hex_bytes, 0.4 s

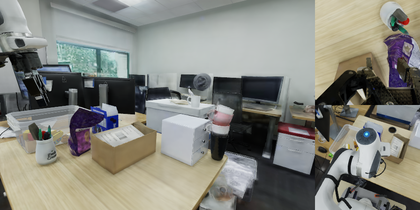R -398 105 530, 22 97 12, -46 0 89, 46. Camera 360, 1 19 98, 100 -3 0

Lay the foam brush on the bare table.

A3A9637C58D05B3DF27DA
